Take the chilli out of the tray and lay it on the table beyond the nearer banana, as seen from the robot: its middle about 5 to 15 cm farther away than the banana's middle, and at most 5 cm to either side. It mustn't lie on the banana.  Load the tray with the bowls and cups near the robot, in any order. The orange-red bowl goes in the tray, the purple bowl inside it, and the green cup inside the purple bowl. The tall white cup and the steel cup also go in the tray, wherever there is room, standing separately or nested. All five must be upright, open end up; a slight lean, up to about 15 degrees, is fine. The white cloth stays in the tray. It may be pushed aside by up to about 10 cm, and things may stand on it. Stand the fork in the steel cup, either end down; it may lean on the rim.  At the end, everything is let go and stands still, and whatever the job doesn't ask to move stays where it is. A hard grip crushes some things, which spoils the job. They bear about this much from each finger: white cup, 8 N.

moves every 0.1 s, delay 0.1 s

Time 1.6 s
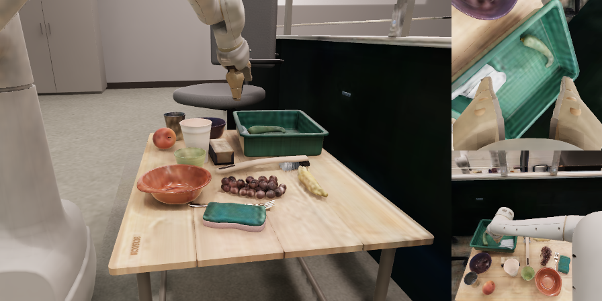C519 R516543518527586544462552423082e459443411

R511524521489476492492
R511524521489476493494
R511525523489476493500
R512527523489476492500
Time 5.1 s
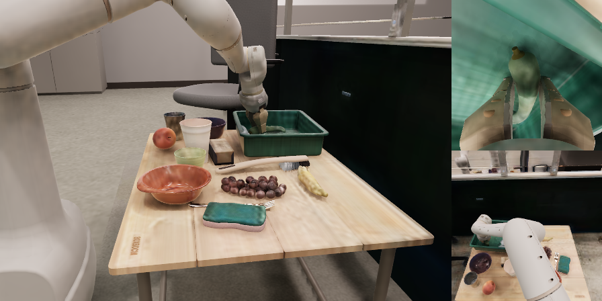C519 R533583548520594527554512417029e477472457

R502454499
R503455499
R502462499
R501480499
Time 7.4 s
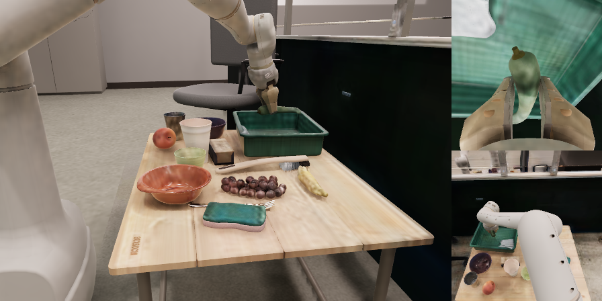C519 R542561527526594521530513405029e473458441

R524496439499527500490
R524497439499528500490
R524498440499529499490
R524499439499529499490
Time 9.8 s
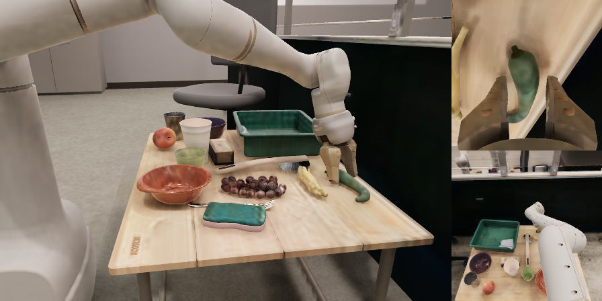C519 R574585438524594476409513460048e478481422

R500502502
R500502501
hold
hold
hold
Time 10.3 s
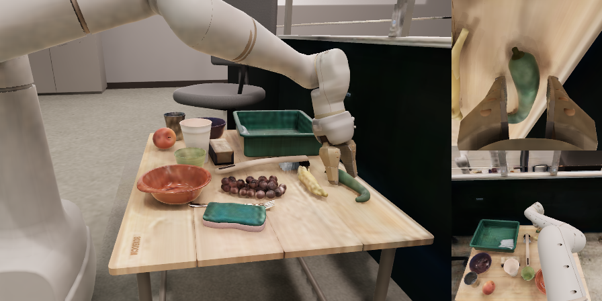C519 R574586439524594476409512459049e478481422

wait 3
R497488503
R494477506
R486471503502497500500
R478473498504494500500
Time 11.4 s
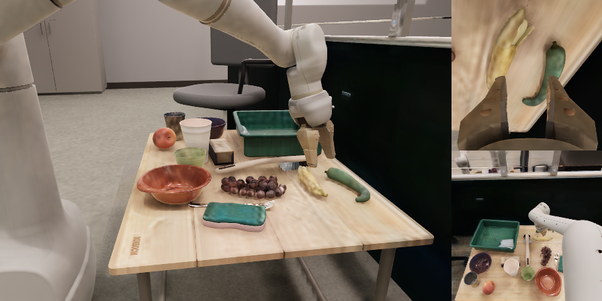C519 R556572436528595489417518447049e465460401

R442490473509483499500
R442491473510483499500
R441493473511482499500
R442494473511482499500
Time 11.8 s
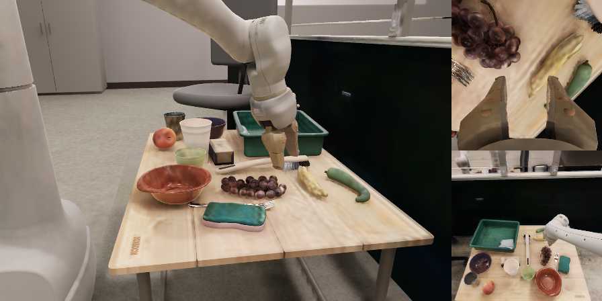C519 R533568426530595510434528430049e445450377

R442496472510483499500
R443496473511482499500
R442498473511483499500
R442500473511484499500
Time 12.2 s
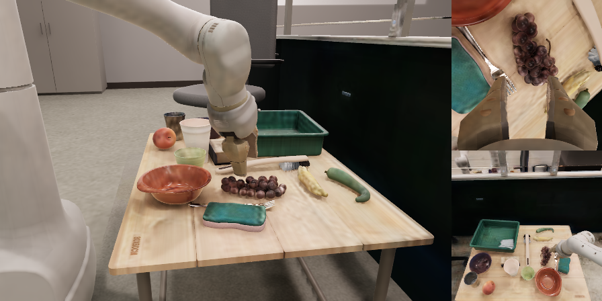C519 R509567416525591533456541420049e421450358

R441502474510484499500
R442503474509486499500
R442505477509487499500
R443507477508488500500
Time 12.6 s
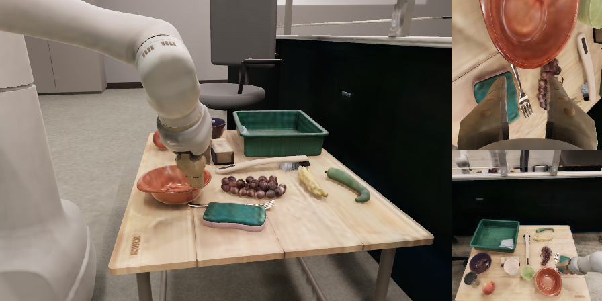C519 R485567405517585550477553418049e398456345

R455511486506491500500
R468513494505494500500
R482508500503497500500
R494502500
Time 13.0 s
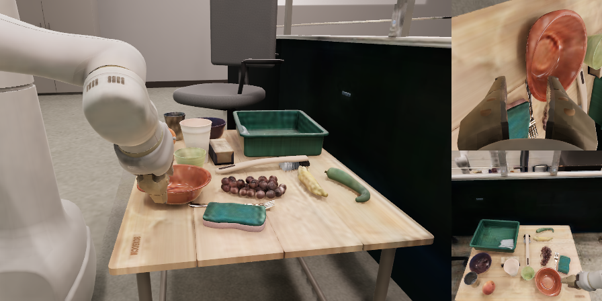C519 R468572400510580559487560421049e385463339

R499499501
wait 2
R501508509
R502517516
R501520520
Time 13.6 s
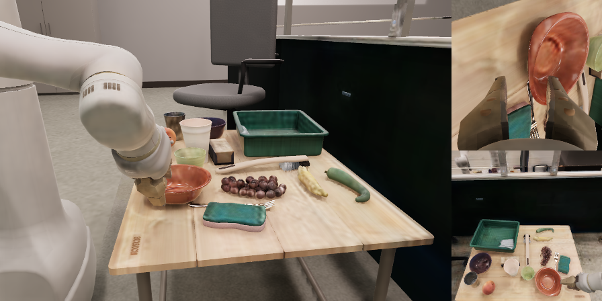C519 R469574402511580559487560421049e385465339

R501518517
R501514513500499501500
R500511510
R500506505500499500460
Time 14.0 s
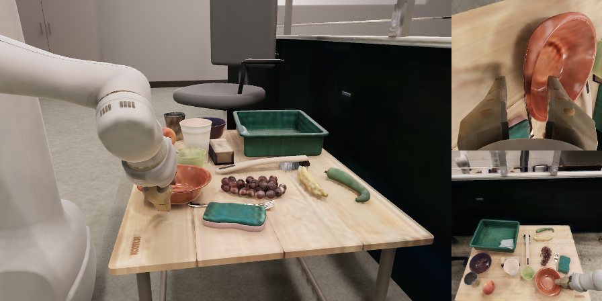C519 R470581408510580559488560421049e390468338

R499502502500499500460
R499501501500499500465
R499501500500500500484
R500501500500500500489
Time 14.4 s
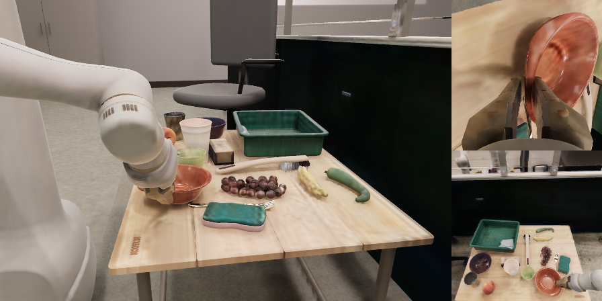C519 R470581409510580559488560421011e391469338

R499501501500500500489
R499501501500500500489
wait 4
R499490500
R499479500
R501468499
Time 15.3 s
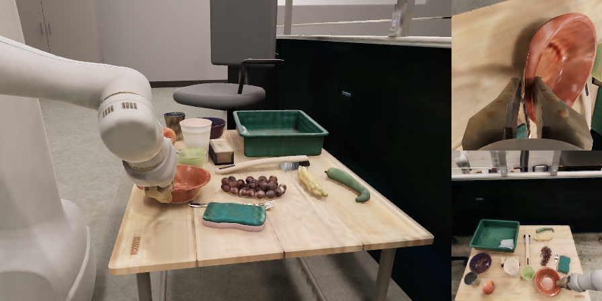C519 R469579409510580559488560421011e390468339

R502464499
R502478499
R502492499
R500498499
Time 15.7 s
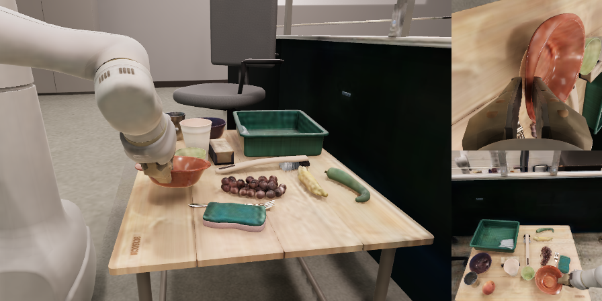C519 R469570409510580559488560421010e387462340

R500498499
R501498499
R501498499
R501498499
R501498500
R501498500
R501498499
R501498499
R501498500
R501498500
R504486503
R506474506
R517466520500499499491
R526464533
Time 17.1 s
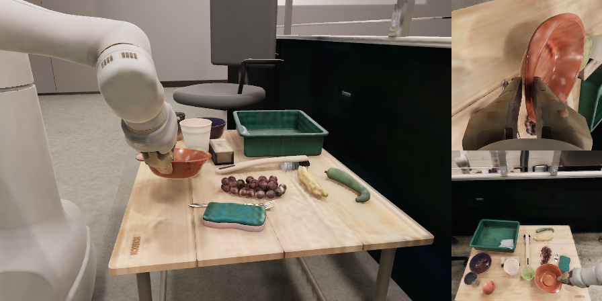C519 R471564411509580559488560421010e388459342

R535468547500498499491
R538475550500497499491
R540481553500497499491
R540485553
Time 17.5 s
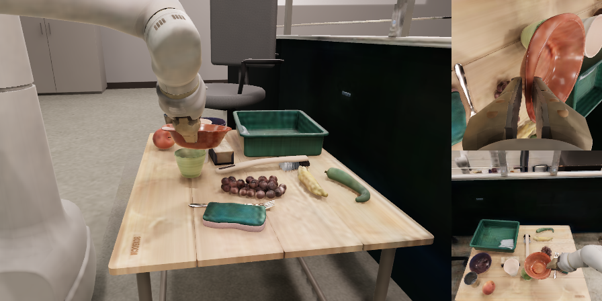C519 R484553429508580559489560420010e403455348

R540489554500498499491
R540491554500497499491
R540495555
R539498554501498500491
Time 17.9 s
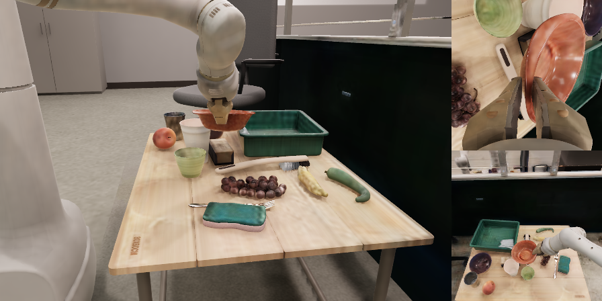C519 R501549452507581559492559420010e425456359

R539501554501497500491
R539503554
R539505554500498500491
R539506553
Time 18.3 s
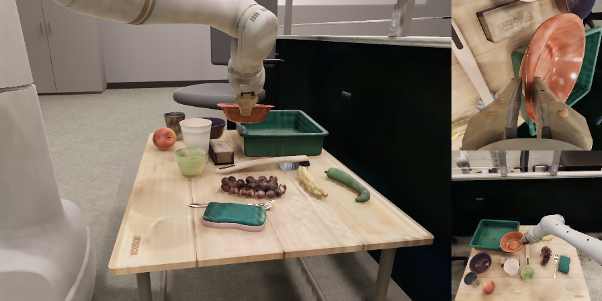C519 R517550474505580559495560420010e445461374

R539509554500498500491
R538512554
R537516552
R536519551500498500491
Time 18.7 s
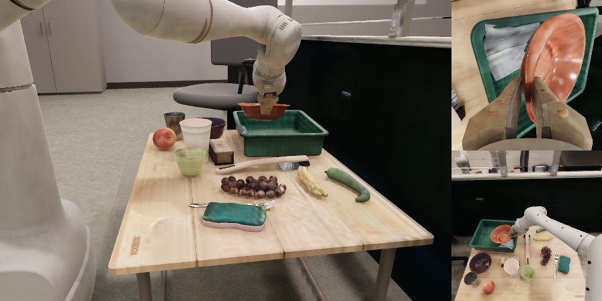C519 R533555495504580559496559420010e462470393

R532524545
R529528541
R521532527
R514534519500499500491
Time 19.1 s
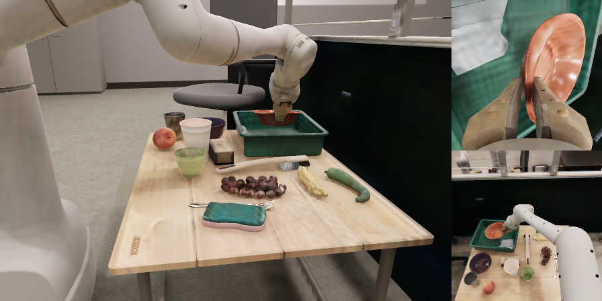C519 R545565513502580559498559420010e473481412

R509531508
R503527504
R502520501
R502515501
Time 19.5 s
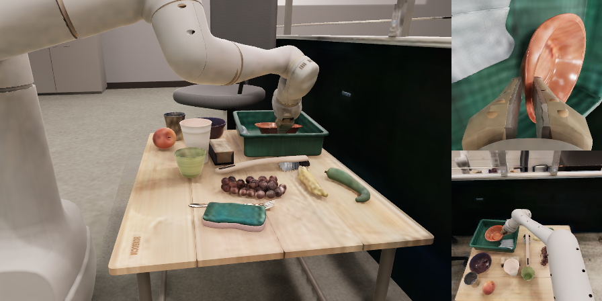C519 R548578516502580560498560420010e476489418

R500511501
R498507501
R498504501500499500520
R498504501500499500520
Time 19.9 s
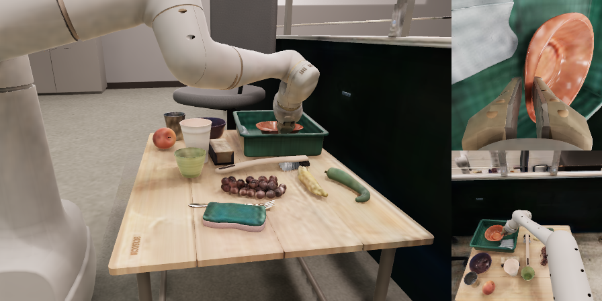C519 R549580516502580560498560420013e476491419

R499503501500500500514
hold
hold
hold
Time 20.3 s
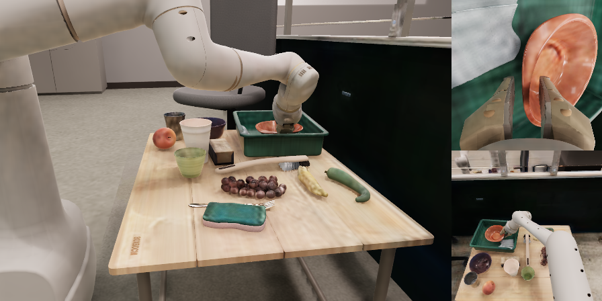C519 R548581516502580560498560420029e476490417

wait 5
R500489493
R500478484
R500467475
R498464473499501500500
R480467480497502500500
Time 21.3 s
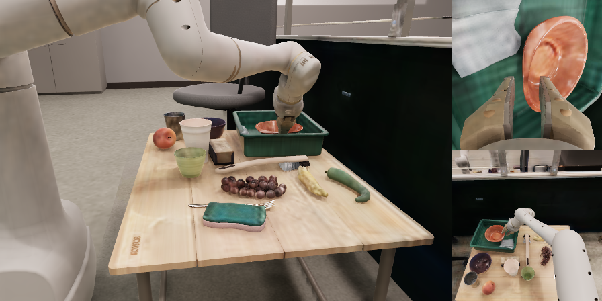C519 R547572509502580559498559420029e474485413

R464471487496503500500
R448477494494503500506
R441482498492504501506
R435487504492503501506
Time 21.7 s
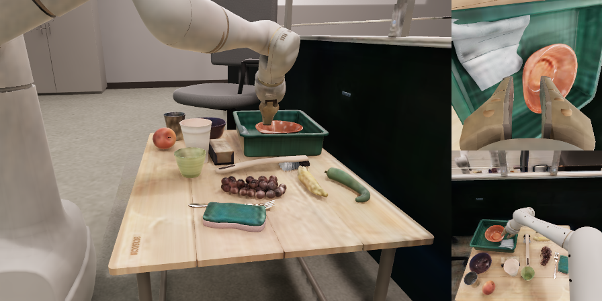C519 R527561506504586551491551415034e467469403

R437491506491504500500
R436495508491504500500
R436497512492503500500
R436502514492503500500
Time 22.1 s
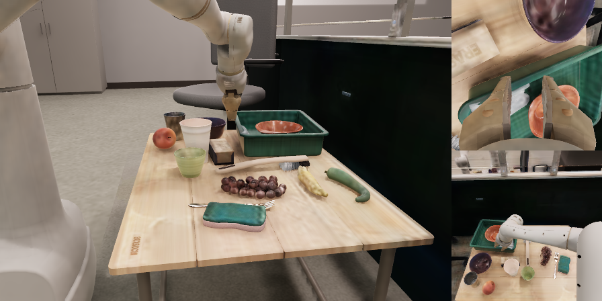C519 R504560508507591541484541410037e462456403

R438506515493503500500
R453512515495501500500
R468516512496500500500
R484510506
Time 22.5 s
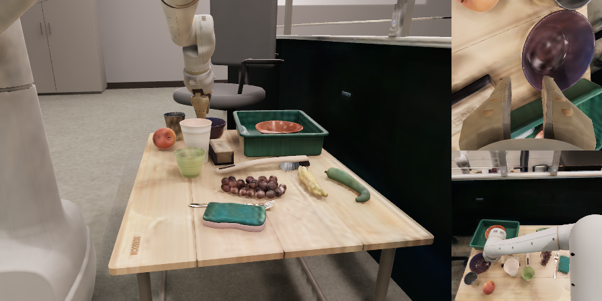C519 R481564515508594532479533408037e462450411

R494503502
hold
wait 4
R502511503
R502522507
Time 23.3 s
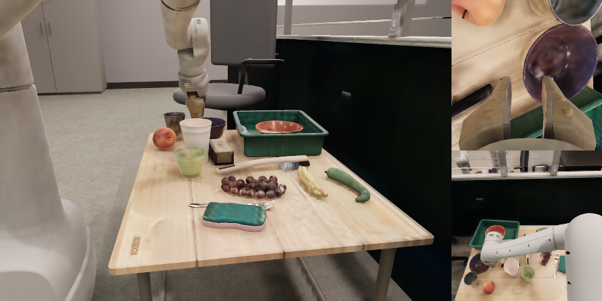C519 R480566516508595531480532407037e464451414

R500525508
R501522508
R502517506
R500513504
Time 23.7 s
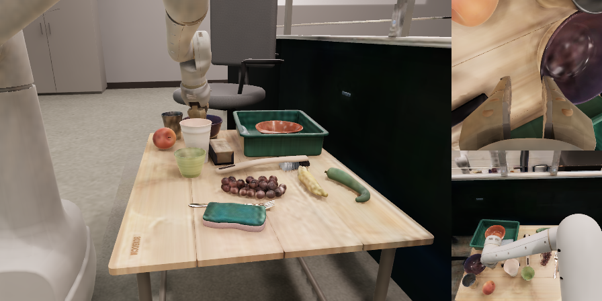C519 R480574519508595531480532407037e467456417

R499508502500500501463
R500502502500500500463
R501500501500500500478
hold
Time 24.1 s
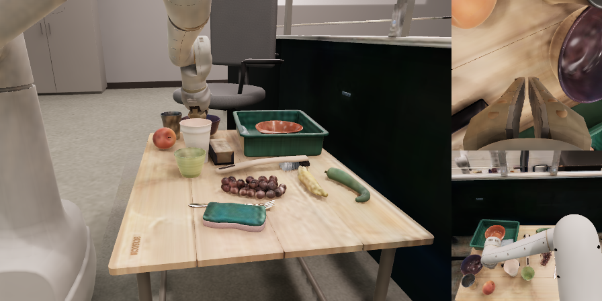C519 R480577519508595531480532407001e469458419

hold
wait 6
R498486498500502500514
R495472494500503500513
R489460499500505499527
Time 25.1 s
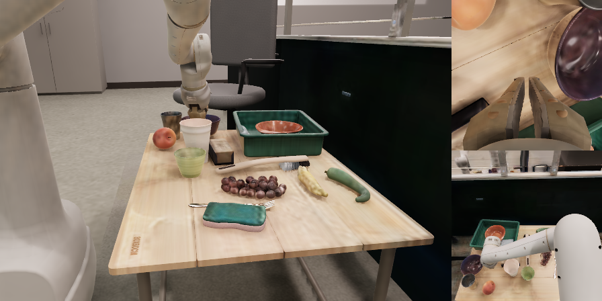C519 R480574519508595531478532408008e468456419

R483456504500506499519
R482474515501504500518
R485494520500504500510
R489518521499504500505
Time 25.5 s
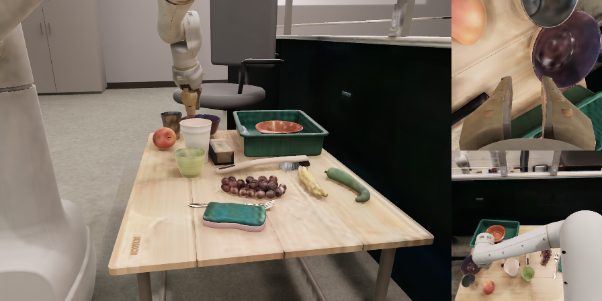C519 R474561524511595530469532410038e464450420

R493531520500503500500
R498535513
R502529510
R502522506
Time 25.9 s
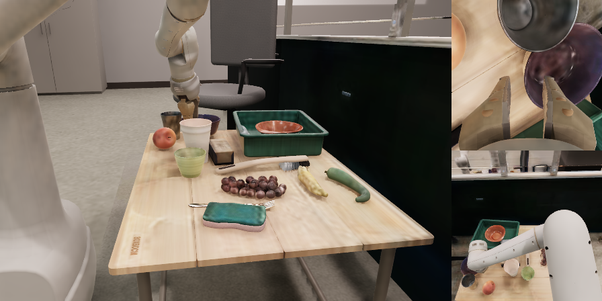C519 R473572530512595530467532411039e469455428

R501516504
R501508503500500500461
R500503501500500500461
R500500500500500500476
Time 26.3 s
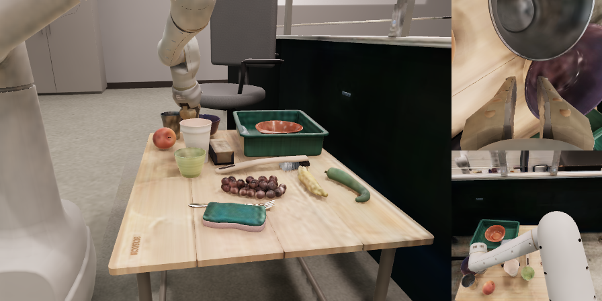C519 R473577531512595530467532411016e471459431

R500500500500500500493
R500500500500501500493
R500500500500501500493
hold
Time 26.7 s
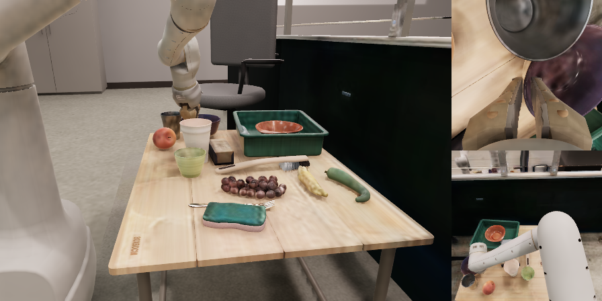C519 R473577531512595530467532411008e471459431

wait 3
R504489500
R508479501
R514467504
R516463504
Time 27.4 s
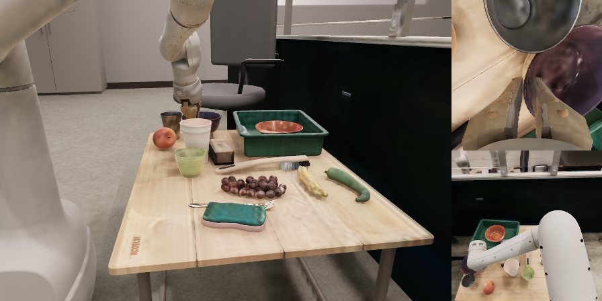C519 R474573531511595529467531411008e470456431

R511476503
R505490502
R501497501
R501498501
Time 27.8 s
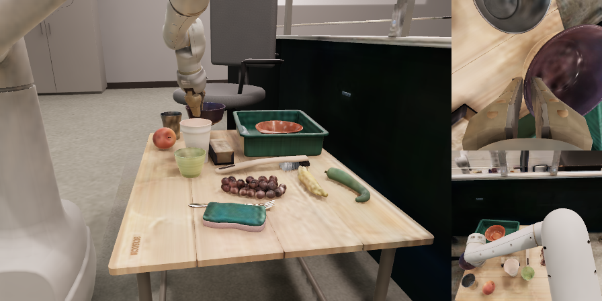C519 R478565532512595529467532411008e468452429

R502498501
R501498500
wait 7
R506487499500503500493
R512474498500506500493
R536467497501513499493
R553468494500518500493
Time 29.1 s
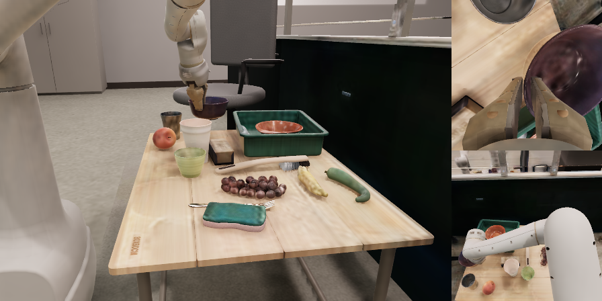C519 R482558531514595529461532414008e466449427

R565477490500522500493
R567485490501524499493
R567497490500524500493
R566505491500523500493
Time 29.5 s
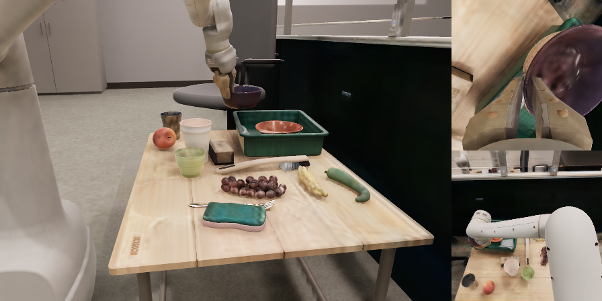C519 R508549527523595523435532431008e466448427

R559517492500519500493
R552524493499516500493
R531534496499511501493
R514539499500507500493
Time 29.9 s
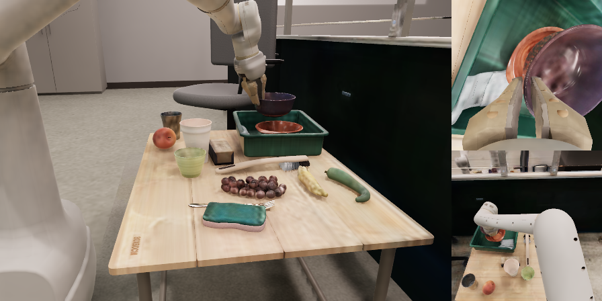C519 R530556523528595516419532450008e471456432

R503538500
R500533501
R499526501
R498520501
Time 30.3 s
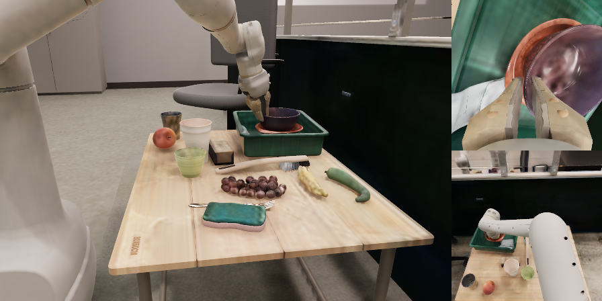C519 R533569522529595515417532454008e474463435

R499511501
R499505501
R499502501500499500517
R499502501500499500517
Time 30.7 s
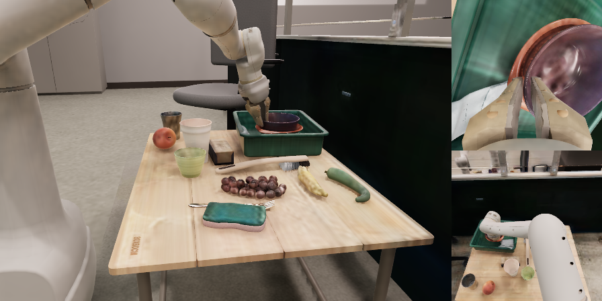C519 R533572522528595515417532454010e475465436

R499503501499500500512
R499503500
R499503500
R499502499
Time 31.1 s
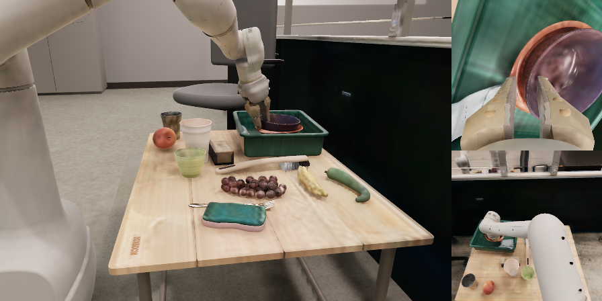C519 R533572523528595515417532454024e475465436

R499502499
R499503499
R499503499
R499503499
R499502500
R499502500
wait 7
R496488498
R493476496
R487461489501501500500
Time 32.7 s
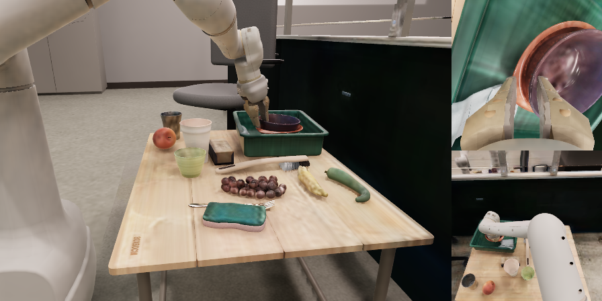C519 R531569522528595514417532453024e473461434

R480455482501502501500
R471458471500503501500
R465465464500504501500
R461475458499504501506
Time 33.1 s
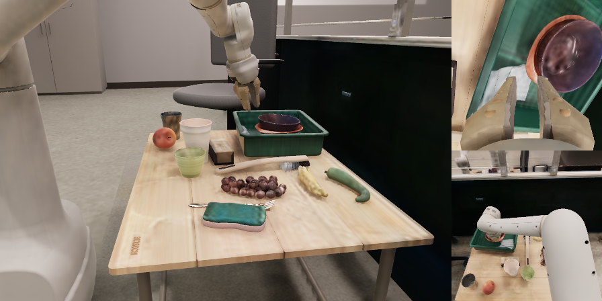C519 R521555514527595514415530456024e467451424

R460481457499505501506
R458487455499505502505
R459491454499505502500
R459495454499505501500
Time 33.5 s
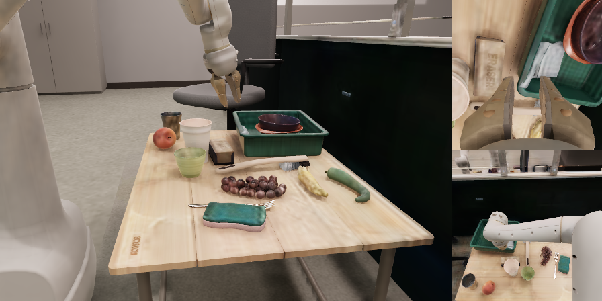C519 R503549496525596510411527463030e456440409

R459498454500505501500
R459501454500505502505
R459504453499505502505
R460509454499504502500
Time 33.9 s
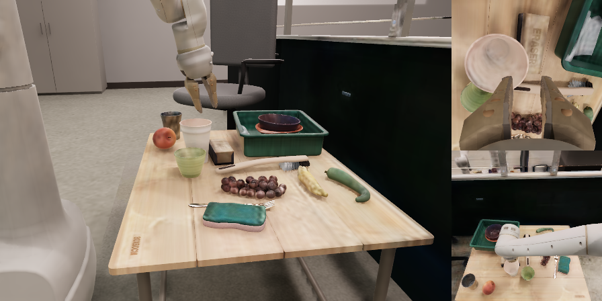C519 R483550474522597507407523470035e442433393

R461513454499504502500
R464520456499504501500
R466525459500504501500
R478528472
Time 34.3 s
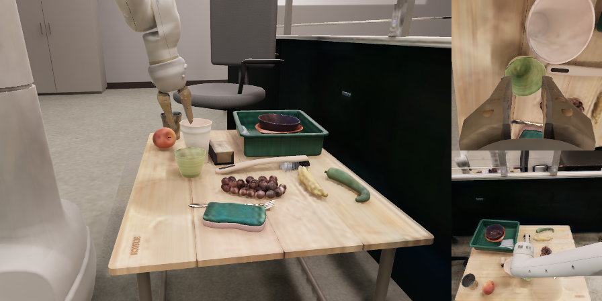C519 R469556459521598505406521475035e432430384

R491529484499502501500
R496518495
R498505499
hold
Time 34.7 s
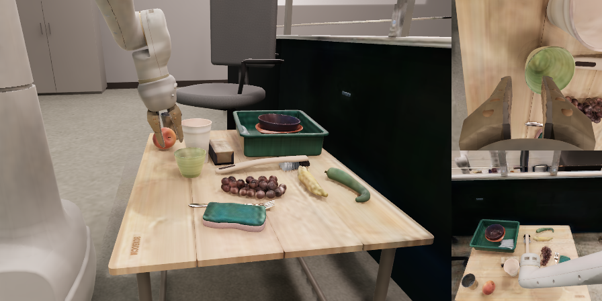C519 R465565453519598504405520477035e433434381

hold
R502511501
R505522501
R503526501
R504523502
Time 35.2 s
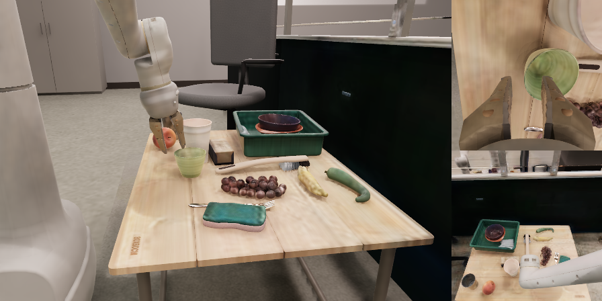C519 R466571453520598504405520477035e437437382

R504516503
R503512502
R502506501501500500465
R501501501501500500465
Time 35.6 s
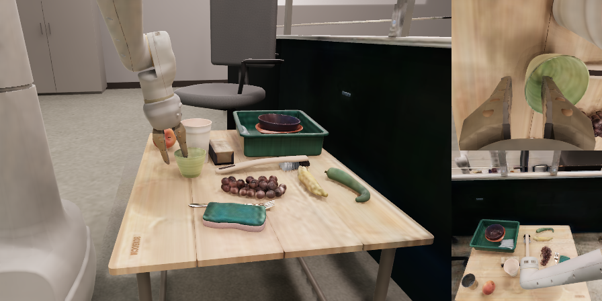C519 R467577453520598504405520477028e442443383

R501499501501500500479
R501499501500500500494
R501499500500500500495
R501499500500500499495
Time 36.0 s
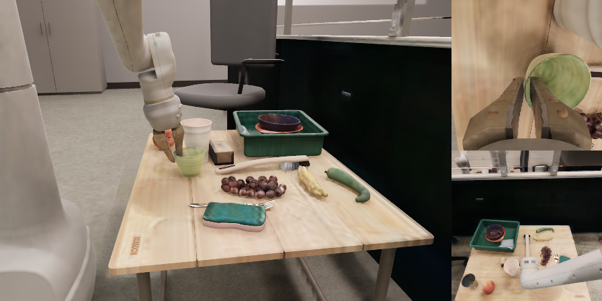C519 R467578453519598504405520476006e442443383

hold
hold
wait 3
R501489500
R501478500
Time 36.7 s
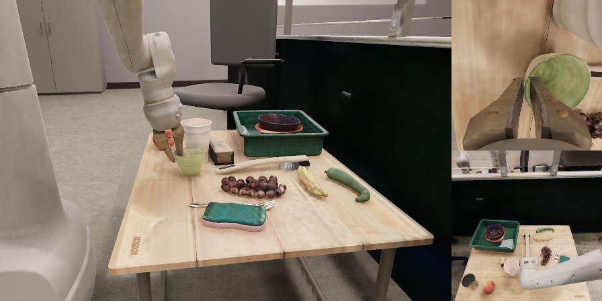C519 R467576453520598504405520476006e441441383

R502470500
R502466500
R503478501
R503493501
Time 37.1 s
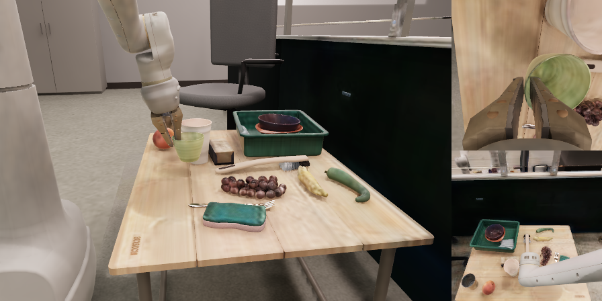C519 R467566453520598504405520476006e434434382

hold
hold
R501485500
R501471500
R507456503
